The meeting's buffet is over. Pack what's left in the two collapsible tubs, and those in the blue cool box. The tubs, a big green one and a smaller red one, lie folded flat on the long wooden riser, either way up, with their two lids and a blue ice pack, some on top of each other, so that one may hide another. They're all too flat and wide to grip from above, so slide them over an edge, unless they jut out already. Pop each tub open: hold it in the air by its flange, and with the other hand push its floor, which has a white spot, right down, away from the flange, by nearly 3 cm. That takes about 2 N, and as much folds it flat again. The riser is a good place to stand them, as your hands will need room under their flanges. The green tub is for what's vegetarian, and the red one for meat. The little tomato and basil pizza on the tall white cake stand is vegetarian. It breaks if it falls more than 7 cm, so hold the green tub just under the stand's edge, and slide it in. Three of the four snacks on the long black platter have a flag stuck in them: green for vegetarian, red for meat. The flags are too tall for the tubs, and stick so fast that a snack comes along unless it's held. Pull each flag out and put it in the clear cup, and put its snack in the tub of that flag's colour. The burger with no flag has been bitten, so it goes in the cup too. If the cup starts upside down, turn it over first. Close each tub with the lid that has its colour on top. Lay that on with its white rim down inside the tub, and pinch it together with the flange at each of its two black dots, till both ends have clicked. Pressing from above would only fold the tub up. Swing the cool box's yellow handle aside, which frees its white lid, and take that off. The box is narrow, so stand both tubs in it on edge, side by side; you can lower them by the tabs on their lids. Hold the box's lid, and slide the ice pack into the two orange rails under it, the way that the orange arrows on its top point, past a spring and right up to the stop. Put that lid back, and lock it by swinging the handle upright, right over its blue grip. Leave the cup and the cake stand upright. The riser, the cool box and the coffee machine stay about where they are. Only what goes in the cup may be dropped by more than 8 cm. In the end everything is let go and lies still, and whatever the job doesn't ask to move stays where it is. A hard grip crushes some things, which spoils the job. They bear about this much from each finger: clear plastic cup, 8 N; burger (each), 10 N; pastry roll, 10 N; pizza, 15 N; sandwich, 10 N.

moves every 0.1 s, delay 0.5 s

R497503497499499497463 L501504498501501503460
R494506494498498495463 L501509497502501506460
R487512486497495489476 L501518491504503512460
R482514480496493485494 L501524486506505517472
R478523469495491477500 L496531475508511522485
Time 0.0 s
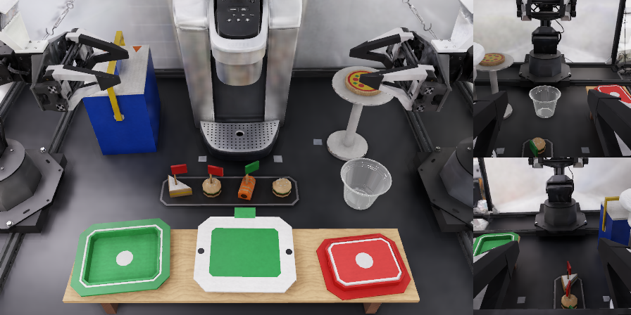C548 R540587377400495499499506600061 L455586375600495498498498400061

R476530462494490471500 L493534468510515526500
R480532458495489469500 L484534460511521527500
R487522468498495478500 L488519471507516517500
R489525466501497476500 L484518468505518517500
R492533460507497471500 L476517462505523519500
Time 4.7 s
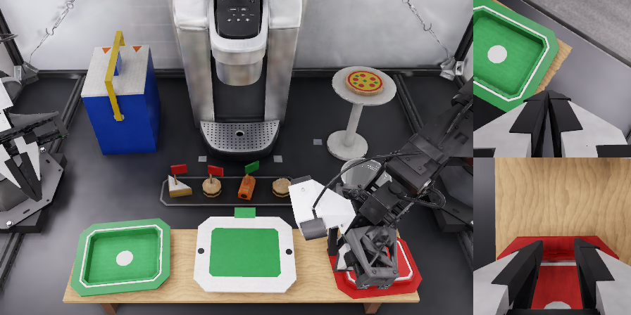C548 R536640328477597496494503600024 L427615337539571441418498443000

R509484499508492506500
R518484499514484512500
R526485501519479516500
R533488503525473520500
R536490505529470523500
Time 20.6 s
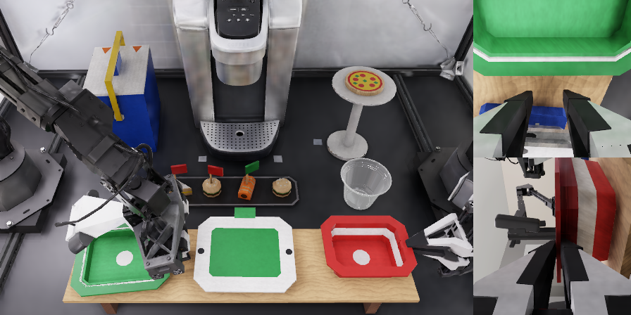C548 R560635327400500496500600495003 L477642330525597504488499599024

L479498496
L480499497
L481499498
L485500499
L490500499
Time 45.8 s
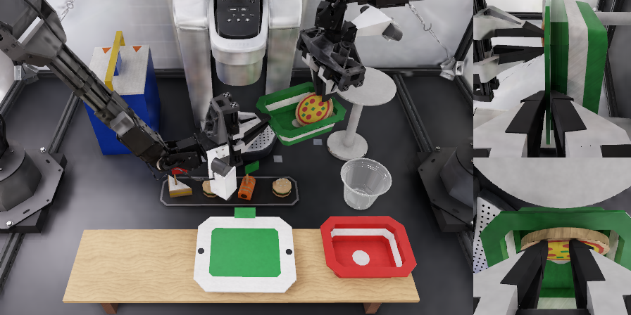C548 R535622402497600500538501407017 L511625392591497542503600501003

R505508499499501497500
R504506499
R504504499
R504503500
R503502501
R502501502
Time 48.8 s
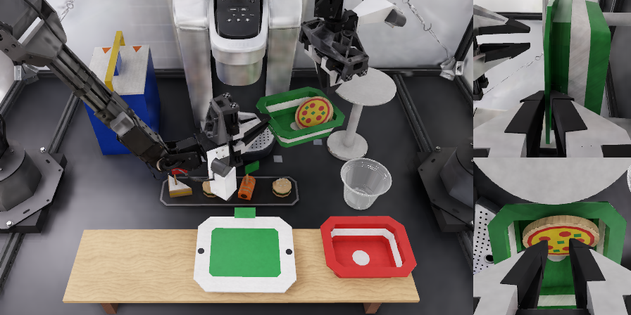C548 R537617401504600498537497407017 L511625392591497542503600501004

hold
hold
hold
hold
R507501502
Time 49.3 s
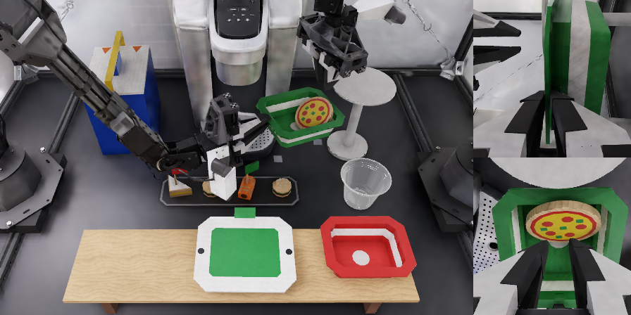C548 R535615401500600499537499407017 L511625392591497542503600501004

R514503505
R520506507
R523509510
R517508507
R510506504
R505508501
R504511501
R502512501
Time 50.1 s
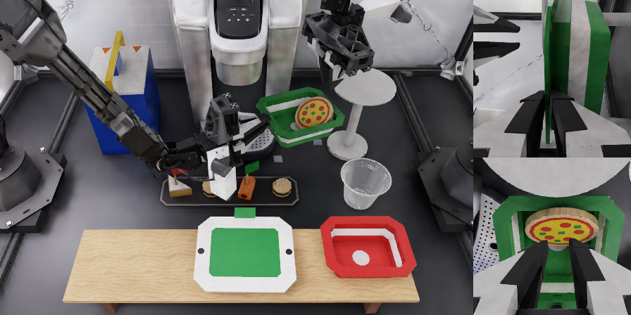C548 R538615402498600499538500408017 L511625392591497542503600501004

R501514500
R500515499
R498515499
R497515497
R496515496
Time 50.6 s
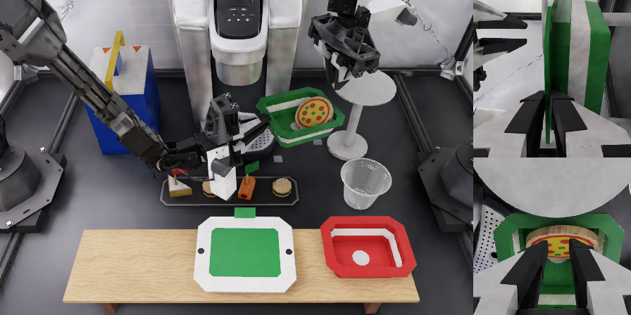C548 R540616403498600499538500407017 L511625392591497542503600501004

R495515495
R495514495
R496515496
R496516496
R497515496
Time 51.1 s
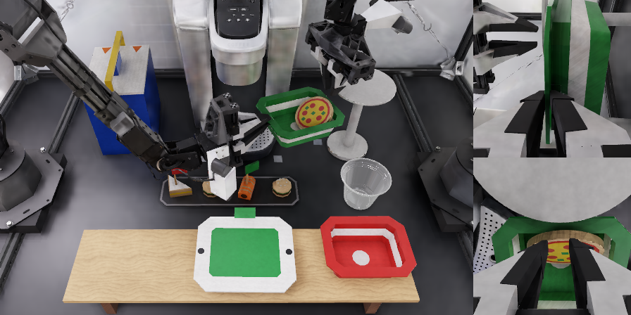C548 R539620403497600500537501407017 L511625392591497542503600501004

R498514496
R500511497
R501509498
R502508499
R503507498
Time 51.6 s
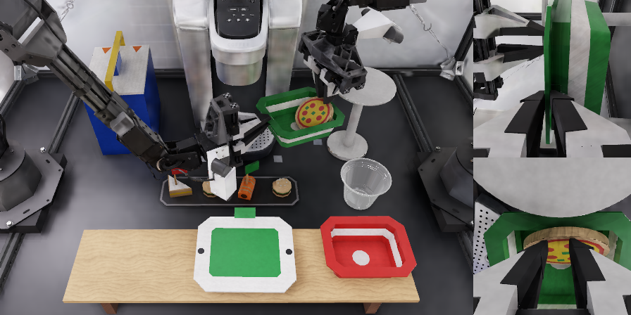C548 R536624402497600499537500407017 L511625392591497542503600501004

R503507498
R503507498
R503506499
R502504499
R502503499
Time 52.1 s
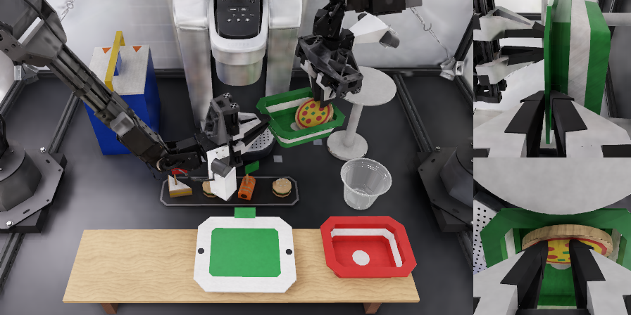C548 R535625401497600500538501407017 L511625392591497542503600501004

R502502500
R502501500
R502500501
hold
hold
hold
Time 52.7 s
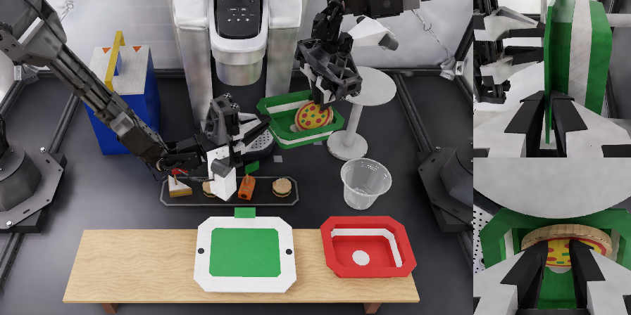C548 R535627400498600499538500407017 L511625392591498541502600501004

hold
R500494501
R500489500
R497478501
R494468501
R491467500501500504500 L500502499
R491471500501500505500
R491479501501500505500
R492485500501500505500 L500502499
R492488500501500505500
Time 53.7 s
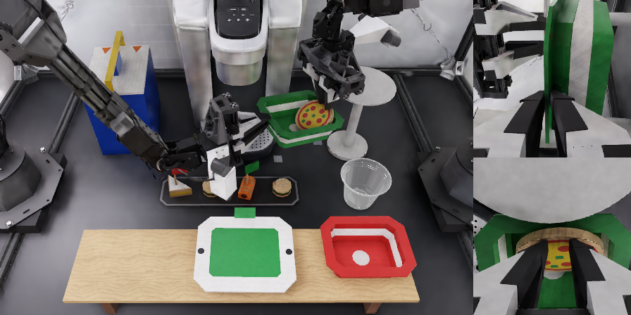C548 R537626400503600498538497408017 L511624392591497542503600501004

R492489500501500505500
R492489500501500505500
R492489500501500505500
R494492500501500504500
R496496499
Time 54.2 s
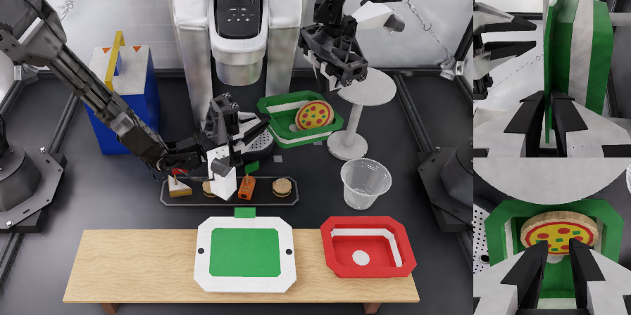C548 R537619400503600498538497407017 L511625392591497542503600501004

R497497499
R499498499
hold
hold
hold
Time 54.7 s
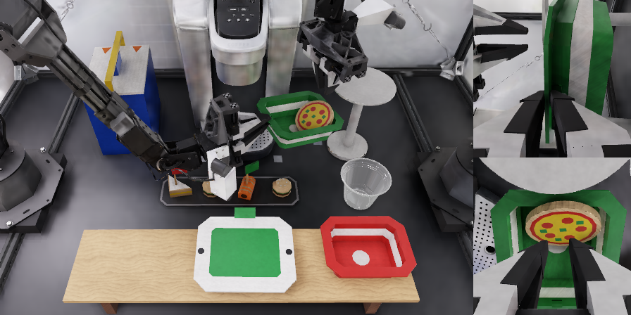C548 R535617400500600499538499407017 L511625392591497542503600501004

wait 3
R502494499 L498496500501500498497
R504489498 L497493498502500496497
R509486499 L495490496503500493497
R513487500 L493488496503500491497
R515495503 L493489496503501492497
R516504505 L494493494503501494497
R513512505 L497497494502501496497
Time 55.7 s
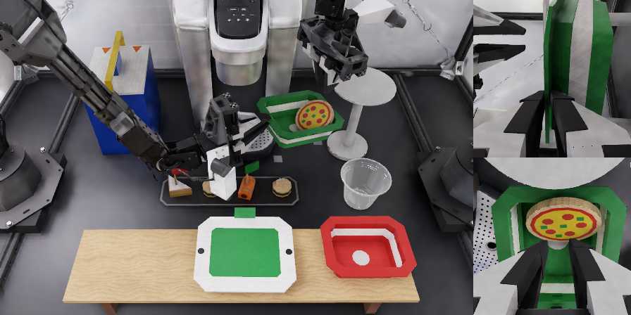C548 R535615400499600499538499407017 L511624392591496542504600502004

R509516504 L498501495
R506516502 L499504495
R504516501 L500506496
R504512501 L500506496
R504510501499500497500 L500506497
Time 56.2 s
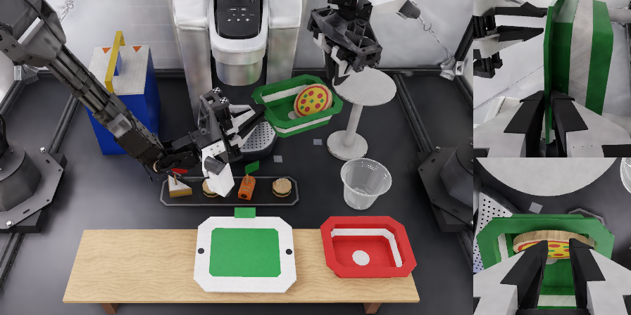C548 R539612400497600499538501407017 L509618392589484542515599506004

R505508501499500497500 L500506497
R504508501499500497500 L500505498
R505507501499500497500 L499503499
R504508501499500497500
R504506502
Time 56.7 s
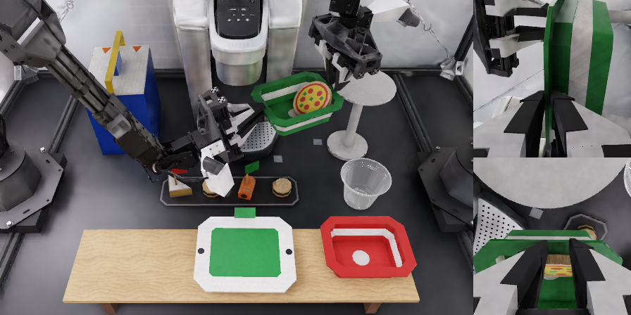C548 R540615400496600500538501407017 L508617391589482542517598507004

R502504502
R502502501
hold
hold
hold
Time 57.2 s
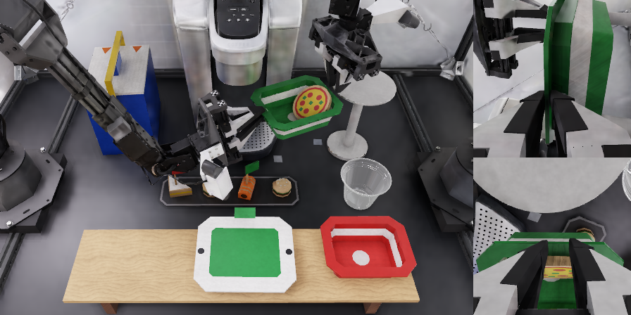C548 R541616400498600499538500407017 L508619391589483541516598506004

hold
R497500499
R494500498
R491499497
R488497496
R486496495
R486496495
R486496495
R486497495
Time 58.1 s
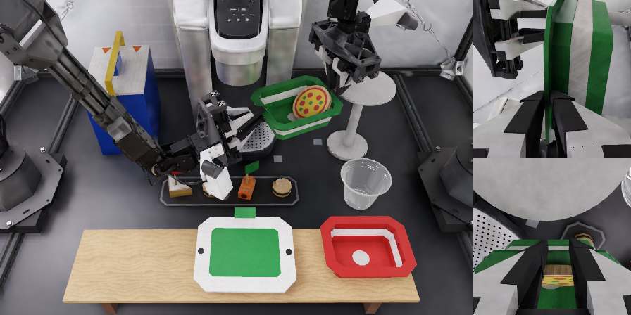C548 R541618401500600498537499407017 L508619391589483541516598506004

R486498494
R486500495
R487501494
R487502494
R487501494
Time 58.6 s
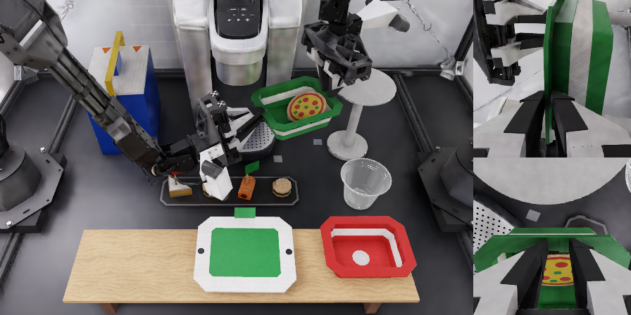C548 R537618400500600498537498407017 L508619391589483541516599506004

R487502495
R488501495 L501498500
R489501495
R491498496
R493496497
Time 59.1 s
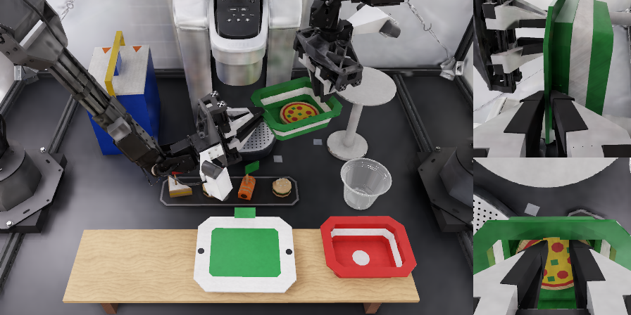C548 R534620398501600498537498407017 L508619391589483541516599506004

R496489498
R498482499
R499470500
R500460500
R499461500
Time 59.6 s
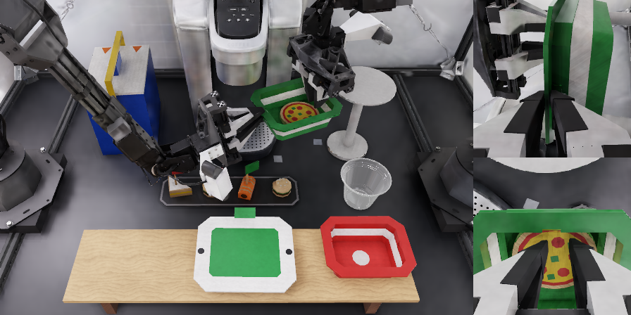C548 R531622397501600498538498407017 L508619391589483541516599507004

R498466500501500503500
R498476500501500503500
R498485500
R498489500501500503500
R498490500
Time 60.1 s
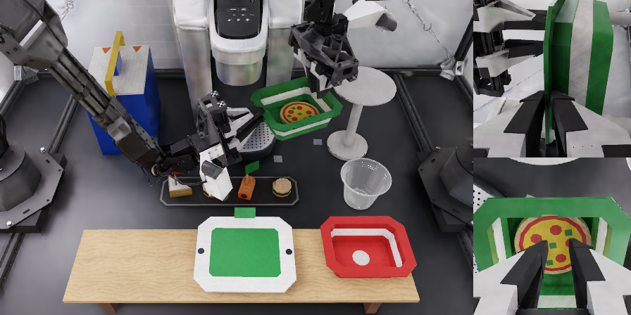C548 R532615397502600498538498407017 L508619391589483541516599507004

R497491500
R498491500
R498493500
R499495500
R499497499
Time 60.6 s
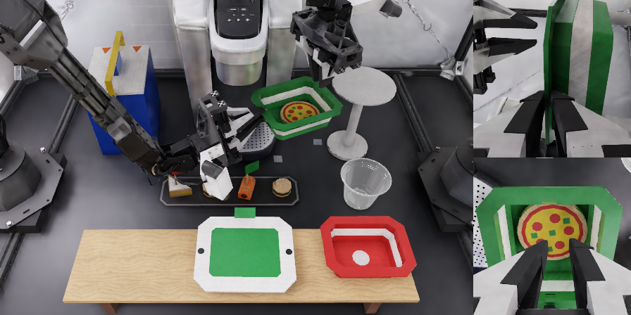C548 R532610397502600498538498407017 L508619391589483541516599506004

R499499500
hold
hold
hold
hold
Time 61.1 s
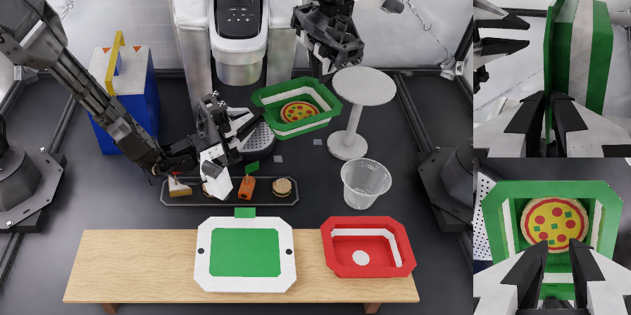C548 R531608397499600499538499407017 L508619391589483541516599506004

R498496499502499500509 L495498496
R496491498505497500509 L490497492500502500497
R490482495510492501505 L476493482500504501497
R485474493514488501500 L464488475500505500497
R478480488518477502500 L452486466500507500497
R472492485520468501500 L445487460500508500497
R466509482520458500500 L440491459500508500497
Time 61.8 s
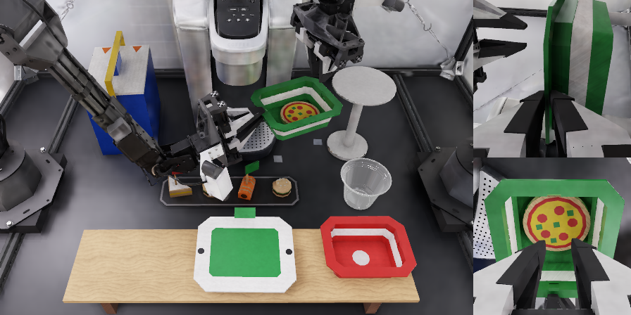C548 R531607397499600500538501408022 L508619390590483541516599506004

R463519481520453500500 L438495459500509501497
R462525480521451500500 L436501460501509501497
R463529479521451499500 L436505462501509502497
R463530478521450499500 L436510463501509502497
R464530478521450499500 L436512464501509502497
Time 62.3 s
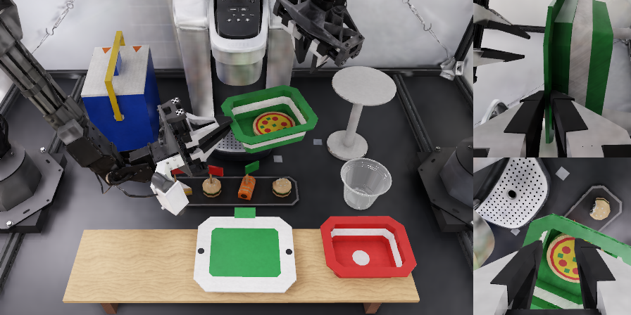C548 R524600392492597522564522427025 L491613376593482532517598505004

R464530478521450499500 L437515466502508502497
R464530477522449499500 L437516466502509501497
R464535480521449498500 L440522466503508501497
R465540483520449496500 L444526466504507501497
R471549492516454493500 L458531469505504501497
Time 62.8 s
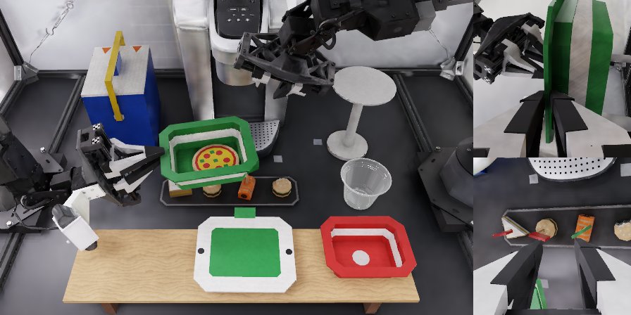C548 R510607384470588536593535490025 L468612358596482520518598502004

R477555502513461491500 L470534471504502501497
R484552511509471490500 L483529481504499500497
R488546512506478491500 L490522488503499500497
R492532508503486494500 L496512497503499499497
R493520505502491497500 L498506501503500499497
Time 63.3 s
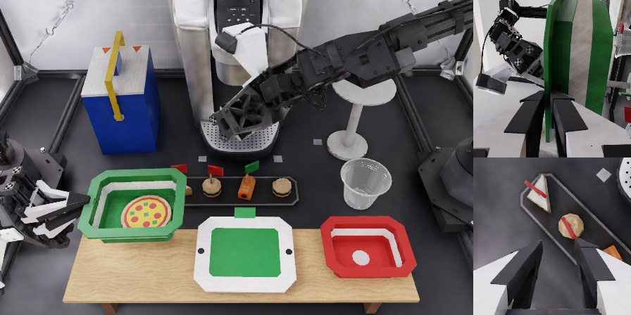C548 R494620376444578528569524569025 L442618340598482505518598498004

R495509503501495499500 L500503504503500499497
R496503502 L500502504
R497500501 L500502505503499500497
R498500502 L500502505
R497499502 L500502504
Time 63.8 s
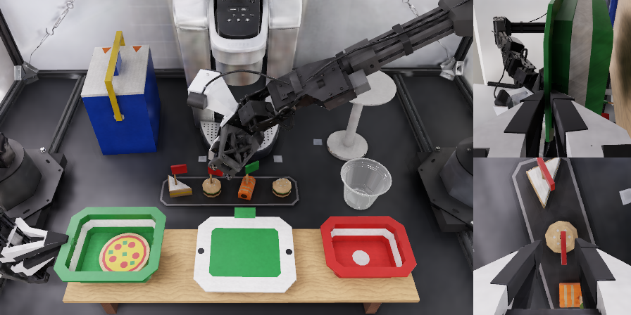C548 R487640379446583515530502596025 L434628329598483503517598498004

R497499502 L500502503
R498500502 L500501502
L500500502
hold
hold
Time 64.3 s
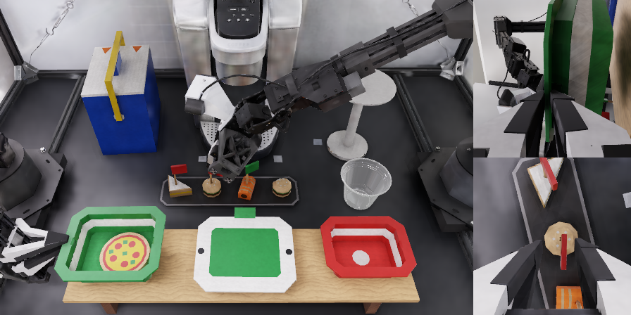C548 R486642380447583514526501596025 L434629329598482503518598499004

hold
hold
hold
hold
hold
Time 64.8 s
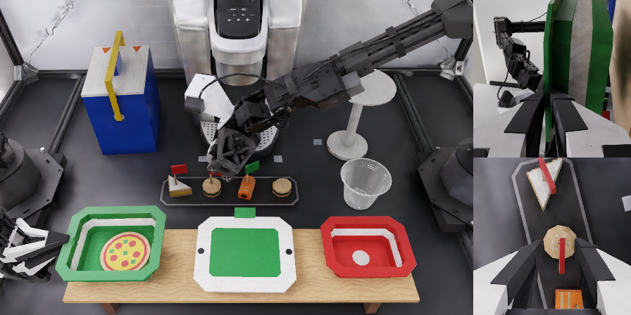C548 R486641380446583514526502596025 L434629330598482503518598500004

R501506500 L499505501500500501497
R501511501499499500500 L498511503500500502497
R501517502 L498512503
R503521504 L499510502
R505521502 L500506501
R505520501 L500503501
R505514501
R505509501
R505506501
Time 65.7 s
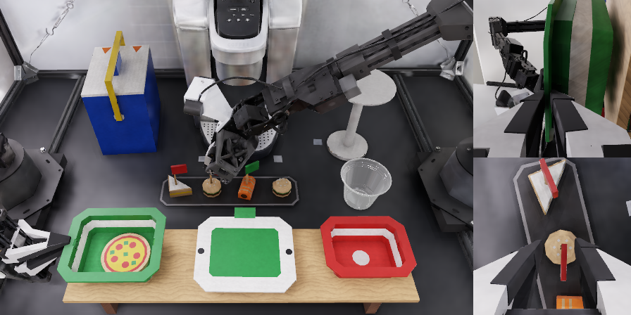C548 R484644380445582512525503597025 L433632330599484503516599501004

R505505501
R505505501
R504504501
R503503500
hold
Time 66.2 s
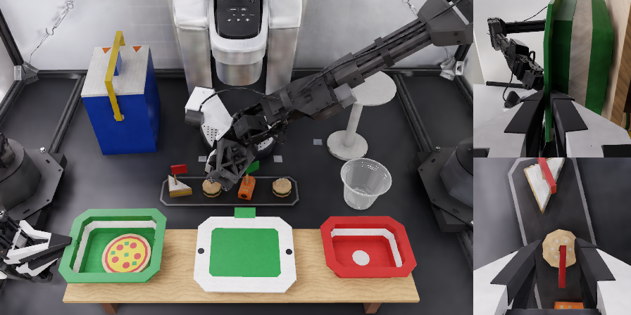C548 R484649381444582512525502597025 L433633331599484503516599502004

hold
hold
hold
hold
R500500499500499500474 L500500500499500500523
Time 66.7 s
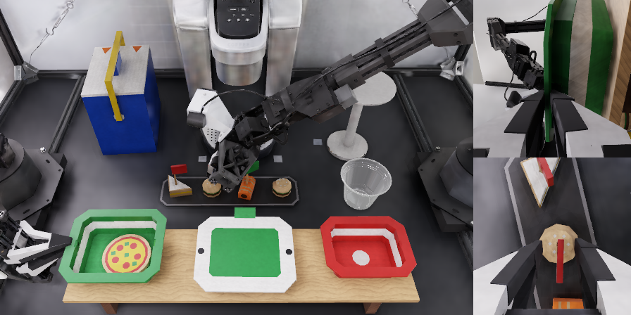C548 R485650381446583512525502597025 L433633331599484503516599501004

R500499499500499500474 L500500499499500500523
R500500500500500500487 L500500500500500500517
hold
hold
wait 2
L493501499
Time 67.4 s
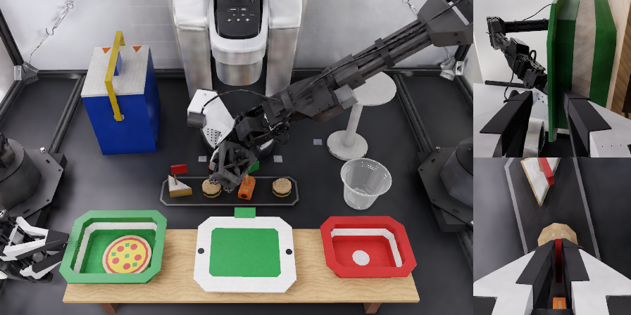C548 R486650381446583512525502597004 L433633331599484503516599501024

L485502499
R500492500 L483494502499500502500
R500485500 L485485504496500504500
R501469499 L493465511492499509500
R500454498 L499450517490498512500
R508438490500498503496 L515441520485498515500
R517431481500497504496 L527439519482498516500
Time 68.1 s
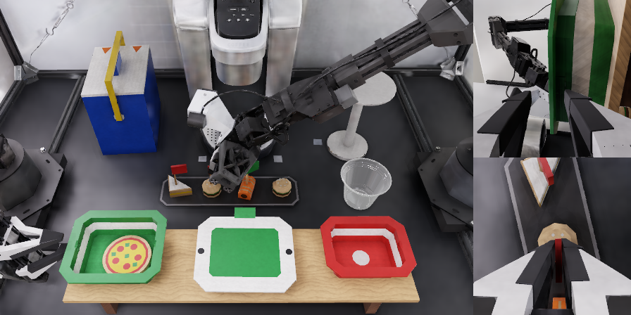C548 R486650381446583512525502597004 L431633331599484503516599501026

R532440468500495504496 L548449514479498514500
R546454459500494502496 L561459507477498512500
R554466454500493501496 L572471497477498510500
R556471455500493501496 L576478491478498508500
R557474456500493501496 L579482488479499507500
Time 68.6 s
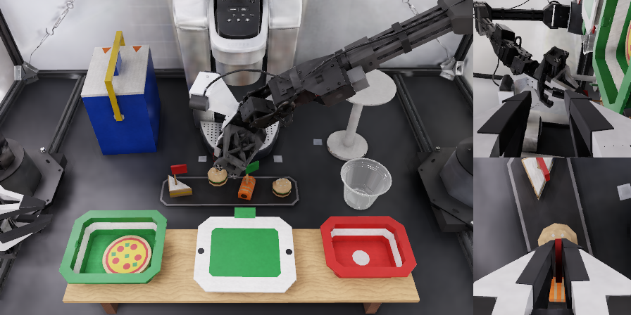C548 R489638380448584513525501597004 L430615335600501506500599488026

R557475456500493500496 L580483487479499506500
R558481456501493500496 L581483486479499506500
R559486456501493500496 L581483487479499507500
R559494455501492500496 L582483488478499507500
R559501456501492500496 L582481489478499506500
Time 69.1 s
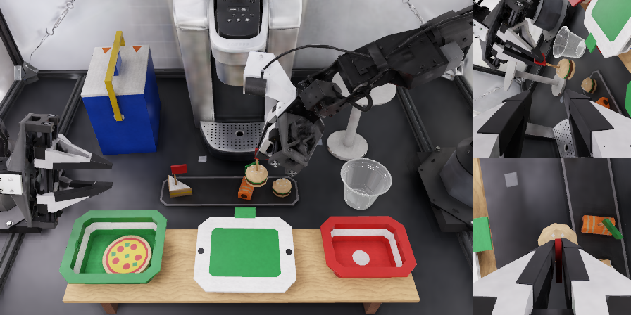C548 R510621363445583508518503598004 L457604339597523508483588456026

R553505461502493499496 L582480490478498506500
R547507465502493500496 L582479490478498506500
R533506476502495500496 L583478490477498505500
R523505484503497500496 L582477490476497504500
R511504493503498500496 L576488492475494504500
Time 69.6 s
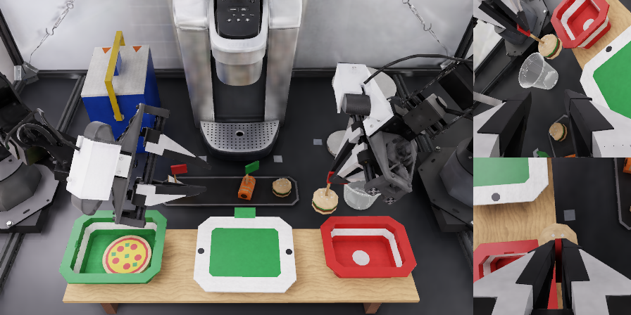C548 R536614344444583501509505599004 L490601336593538502475567430026

R504502497 L568499493473491503500
R501502500 L546522496475487501500
L528538498477485499500
R499502501 L514540498483487498500
L507537498488490497500
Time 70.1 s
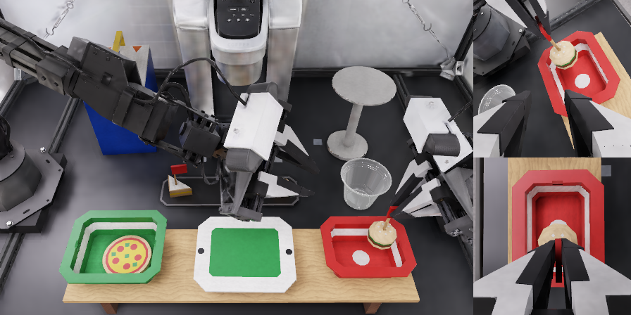C548 R552616332444583497502505600004 L524601332586550494471539413026

L502524498493494497500
R500502499 L502512497497497497500
L502498495499500497500
L502490495500502496500
L502487496500502496500
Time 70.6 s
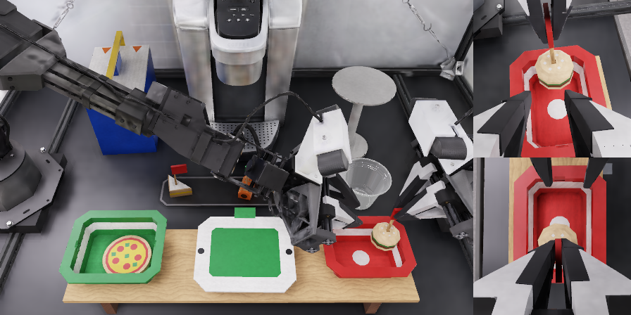C548 R553616332444583497501504600004 L539620332584554497494504400026

L503486496500502497500
L503486497500502497500
L503486497500502497500
L503485496500502497500
L503486497500502497500
